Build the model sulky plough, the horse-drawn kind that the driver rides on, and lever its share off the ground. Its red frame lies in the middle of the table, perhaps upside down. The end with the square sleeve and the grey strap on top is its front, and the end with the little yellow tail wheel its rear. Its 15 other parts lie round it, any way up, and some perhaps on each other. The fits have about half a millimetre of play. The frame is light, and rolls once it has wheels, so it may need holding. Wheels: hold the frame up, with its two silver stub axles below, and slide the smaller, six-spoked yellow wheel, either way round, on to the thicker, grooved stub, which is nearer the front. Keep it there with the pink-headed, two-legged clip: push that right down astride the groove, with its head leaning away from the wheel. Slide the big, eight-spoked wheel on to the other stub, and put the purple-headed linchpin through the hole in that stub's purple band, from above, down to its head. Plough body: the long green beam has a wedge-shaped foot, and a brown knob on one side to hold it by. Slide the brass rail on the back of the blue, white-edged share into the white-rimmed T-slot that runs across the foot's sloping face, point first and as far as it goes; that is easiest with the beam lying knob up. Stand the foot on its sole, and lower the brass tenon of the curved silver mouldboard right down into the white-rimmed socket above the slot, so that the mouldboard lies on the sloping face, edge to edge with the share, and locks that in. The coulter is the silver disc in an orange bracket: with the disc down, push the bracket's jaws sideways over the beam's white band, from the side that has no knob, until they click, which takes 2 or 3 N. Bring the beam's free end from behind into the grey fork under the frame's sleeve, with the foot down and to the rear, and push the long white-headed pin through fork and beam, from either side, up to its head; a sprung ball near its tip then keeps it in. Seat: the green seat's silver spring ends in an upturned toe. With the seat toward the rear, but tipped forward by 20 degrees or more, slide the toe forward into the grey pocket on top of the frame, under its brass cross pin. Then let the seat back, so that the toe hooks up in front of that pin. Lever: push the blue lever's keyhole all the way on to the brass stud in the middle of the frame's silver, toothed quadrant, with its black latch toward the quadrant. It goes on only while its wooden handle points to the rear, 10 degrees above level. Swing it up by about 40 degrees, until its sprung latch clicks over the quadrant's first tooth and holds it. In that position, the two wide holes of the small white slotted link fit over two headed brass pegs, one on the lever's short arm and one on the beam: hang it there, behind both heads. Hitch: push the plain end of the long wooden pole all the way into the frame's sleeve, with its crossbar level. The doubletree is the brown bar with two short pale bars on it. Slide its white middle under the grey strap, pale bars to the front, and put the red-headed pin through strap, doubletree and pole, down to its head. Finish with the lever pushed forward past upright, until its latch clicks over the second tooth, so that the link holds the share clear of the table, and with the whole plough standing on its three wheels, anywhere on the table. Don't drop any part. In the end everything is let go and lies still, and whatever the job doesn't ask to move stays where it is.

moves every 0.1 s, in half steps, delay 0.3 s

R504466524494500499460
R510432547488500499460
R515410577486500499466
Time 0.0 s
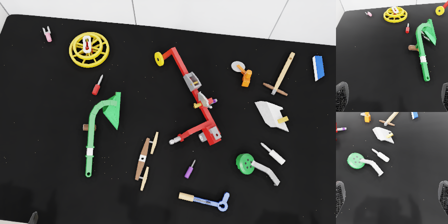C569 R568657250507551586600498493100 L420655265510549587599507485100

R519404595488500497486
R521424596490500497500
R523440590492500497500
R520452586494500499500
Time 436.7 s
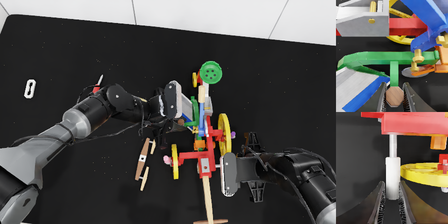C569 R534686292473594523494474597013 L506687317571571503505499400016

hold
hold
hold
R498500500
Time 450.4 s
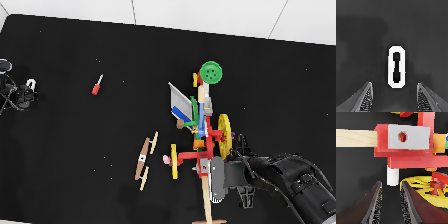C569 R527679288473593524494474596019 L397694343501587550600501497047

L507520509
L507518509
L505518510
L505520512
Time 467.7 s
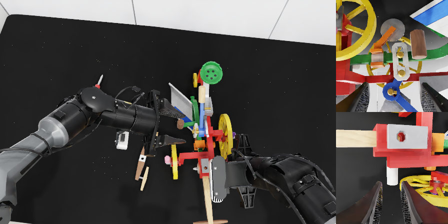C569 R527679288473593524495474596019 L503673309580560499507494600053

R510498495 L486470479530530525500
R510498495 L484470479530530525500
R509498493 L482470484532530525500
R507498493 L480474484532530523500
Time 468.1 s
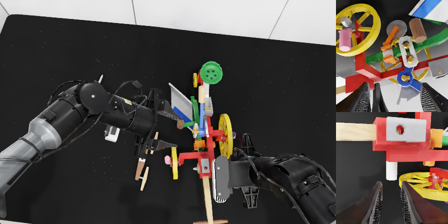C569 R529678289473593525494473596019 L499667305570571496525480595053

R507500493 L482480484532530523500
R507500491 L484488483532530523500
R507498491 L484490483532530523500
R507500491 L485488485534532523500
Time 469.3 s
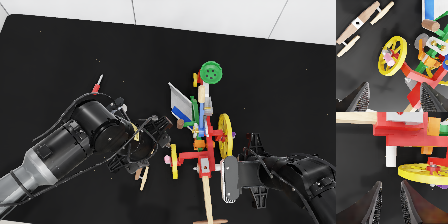C569 R533676288473593525494472596019 L488664293533594508578468554053

R507502489 L491538491534532521500
R507502489 L493540491534534521500
R507502489 L495538490534534519500
R507502489 L495542490534532519500
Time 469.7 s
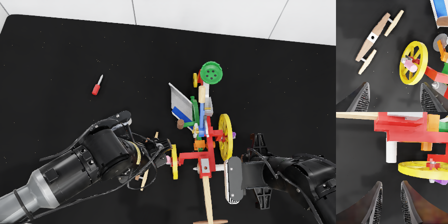C569 R534675288473593525494472596019 L484669290522596517589473536053

R507502489 L495546492532530519500
R505504489 L502532498523522512500
R505504489 L504528498521520510500
R503504490 L506530495519520508500
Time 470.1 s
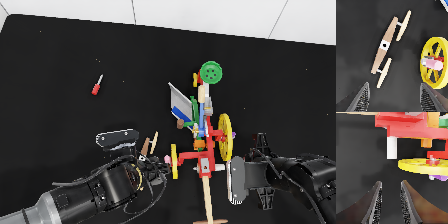C569 R535674288473593525494472596019 L481677287512595529597483515053

R503504490 L505532491517520508500
R503504490 L507526493513516507500
R503504490 L510522495513516505500
R501504490 L510520495511516505500
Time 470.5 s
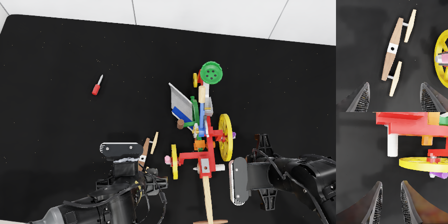C569 R536674287473593525494472596019 L478683286506591541600493501053

R501504490 L511522493510516503500
R501504490 L511522493508516503500
R503504490 L511522491508516503500
R501504492 L511520491508516503500
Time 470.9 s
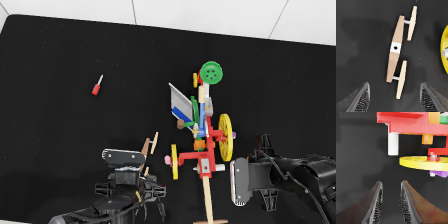C569 R537674287473593525494472596019 L477686285505589546600497494053

R502502496 L511516493506512503500
L514512495502508502500
L514508497500506500500
L512508497500506498500
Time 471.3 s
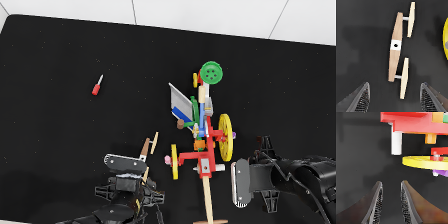C569 R537674286473593524494473596019 L476689284505587550599501488054

L514506497500506498500
L514506497
L510504497
L508502499
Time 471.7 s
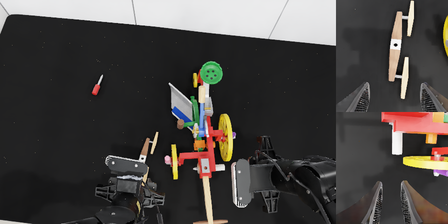C569 R537674286473593524494474596019 L476689284505586550599502487054

L504500500
hold
hold
hold
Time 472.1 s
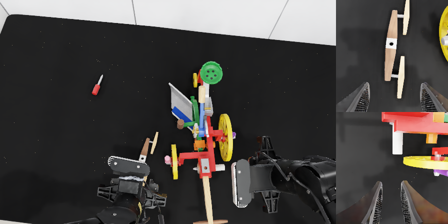C569 R537674286473593524494474596019 L478690283507586550599501485054

L503518508
L503532512
L501538516
L497528512
L495522513500500500500
L497520512
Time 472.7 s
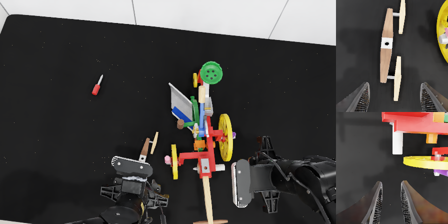C569 R537674286473593524494474596019 L479692284508586550599501483054

L497520510
L497518510
L495518511
L495518511
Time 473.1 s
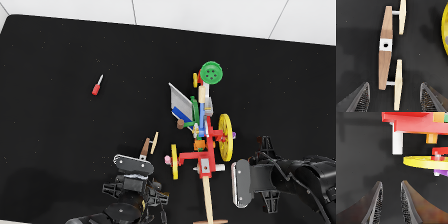C569 R537674286473593524494474596019 L479697286508586550598501482054

L495518511
L495514509
L495508507
L492504505
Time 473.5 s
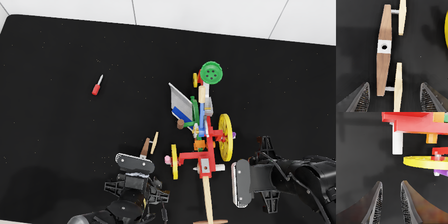C569 R537674286473593524494474596019 L480699287509586550598501482054

L492502503
L492502503
L492502503
L494502503
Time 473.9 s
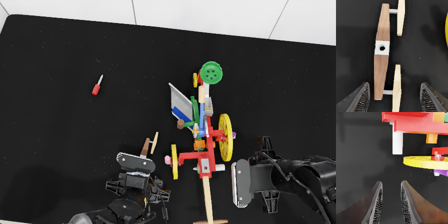C569 R537674286473593524494474596019 L480701288509586550598500481054

hold
hold
hold
L500500500500500500460
L500500500500500500460
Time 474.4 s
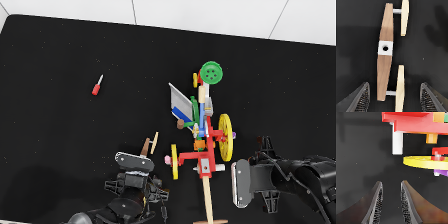C569 R537674286473593524494474596019 L479701288509586550598500482054

L500500500500500500461
L500500500500500500473
L500500500500500500473
L500500500500500500473
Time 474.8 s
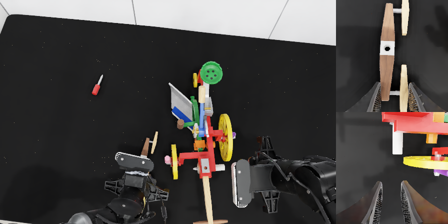C569 R537674286473593524494474596019 L479701288508586550598500483028

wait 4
R504498502 L500480500
R508494503 L500460500
R510492503 L493434507497508506490
R511490505 L489416513495516511490
R511486507 L485408511489530515490
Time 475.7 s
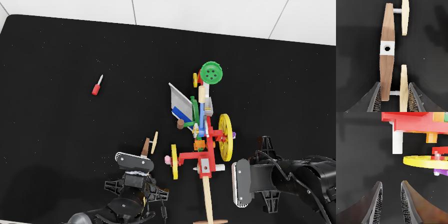C569 R537674286473593524494474596019 L479701288509586550598500482028

R509484509 L485410507487540515490
R509482511 L488412499485546511490
R509482511 L491416493485548507490
R509482511 L505424467488546503490
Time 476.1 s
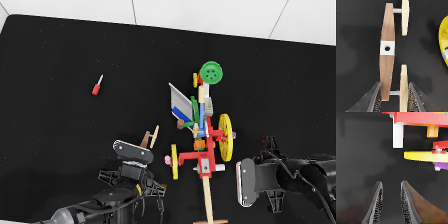C569 R540674286473593523495475597019 L478688290509588546596505472028

R509484509 L519432446492542501490
R507486507502500500500 L526438435494536499490
R507486507 L528440429494534497490
R507486509 L525440425494534497490
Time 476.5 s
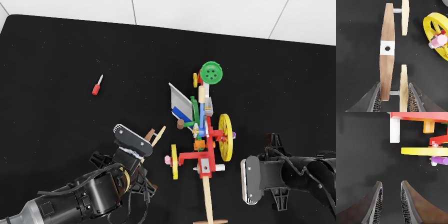C569 R541672287473593523495475597019 L476676288514592536585507449028

R507486509 L521440424494534497490
R507484509 L519442420493538495490
R509484509 L518444418491544495490
R507486507 L514456438494534497490
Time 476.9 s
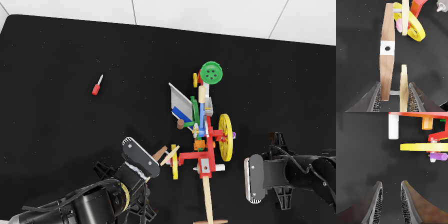C569 R543671287473594523495475597019 L480668278520593530574506433028

R507486507 L531480465493538495490
R507486507 L547500486493542493490
R509484509 L564510500497550488490
R511482509 L577512509499552484490
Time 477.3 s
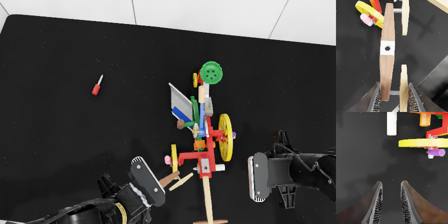C569 R544670287473594523495475597019 L482661267527594522559502419028

R511482509 L582512518502550478490
R511482507 L581508525504548476490
R507486507 L560500520504534480490
R505486508 L552496521506526481490
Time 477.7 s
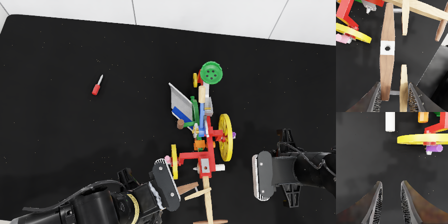C569 R546669288473594523495475597019 L489664267532594513540499408028

R505486508 L546494524508520481490
R505488508 L544494524508520481490
R505488506 L540492522506518483490
R503490506 L532490515505512487490
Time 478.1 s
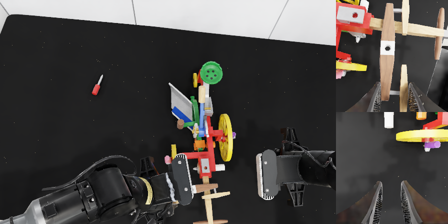C569 R547668288473594523495475597019 L497668271541591506520497402028

R505488508 L527492510503506490490
R509484507 L525494506501502490490
R507486507 L522492502501502492490
R507486505 L518494502501502492490
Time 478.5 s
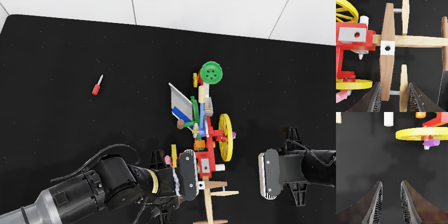C569 R548667288473594523495475597019 L502670275547588505510500400028

R509484507 L516494504501500494490
R511482507 L515494509499500494490
R511482507 L513492511
R507486505 L513490507
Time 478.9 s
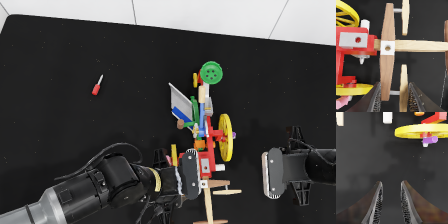C569 R550666288473594523495475597019 L504671275548588505509501400028

R503490506 L513486505501502494490
R501492506 L512486501501502494490
R501492506 L512486501499500494490
R501492506 L512486501499500494490
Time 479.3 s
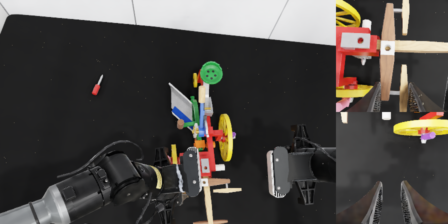C569 R551665289473593523495475597019 L504672276548588505509500400028

R499492506 L512486501499500494490
R498494504 L510488501
R500496502 L506492501
L504496500
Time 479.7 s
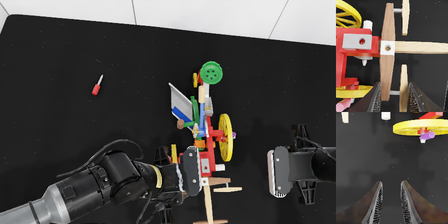C569 R551665289473593523495474596019 L504671277548587505509500400028

hold
hold
hold
L500500502
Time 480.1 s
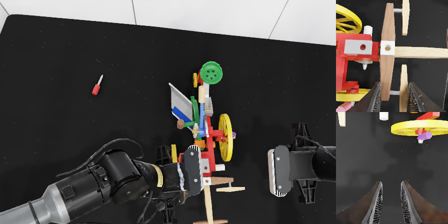C569 R551664289473593524495474596019 L505670277550587504509500400028

L500500504
L501502506
L501504506
L501506506
L499506508
L499506508
L499506506
L499504506
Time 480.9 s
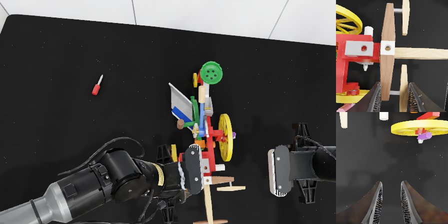C569 R551664289473593524495474596019 L506670277550586504509500400028

L499504506
L499502508
L499502508
L499502508
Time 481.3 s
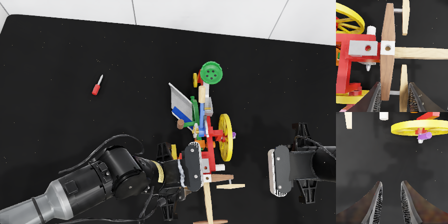C569 R551664289473593524495474596019 L506671278550586504509500400028

L499500508
L498500504
hold
L496502498
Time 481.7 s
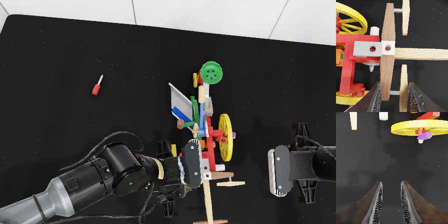C569 R551664289473593524495474596019 L506671280551586505509500400028

L496502498
L496502498
L496502498
L498502496
L498502496
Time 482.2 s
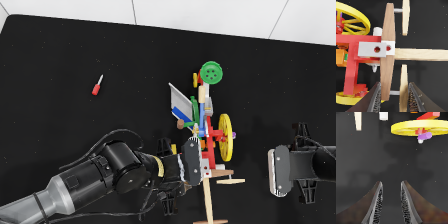C569 R551664289473593524495474596019 L506671281551586505509500400028

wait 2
L496500504
L497500510
L497500510
L499500514
L500500516
L501500512
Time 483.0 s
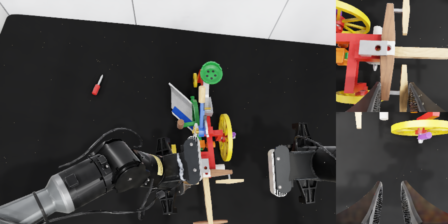C569 R551664289473593524495474596019 L505671281550586504509500400028

L501500506
hold
hold
hold
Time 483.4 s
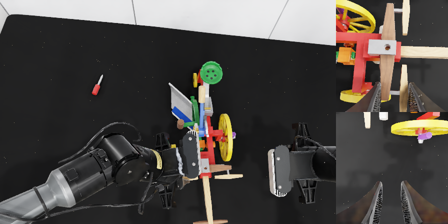C569 R551664289473593524495474596019 L505671284550586504509500400028

L502500502500498500514
L502500502500498500510
L500500502500498500508
hold
hold
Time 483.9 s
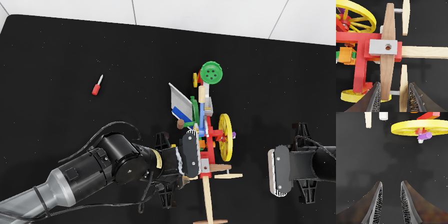C569 R551664289473593524495474596019 L505671284550586504509500400029

hold
hold
hold
L494492501
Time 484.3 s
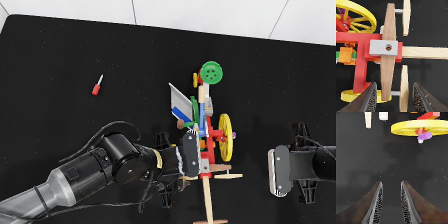C569 R551664289473593524495474596019 L505671284550586504509499400038

L490482499
L480466498
L472448497
L476458498
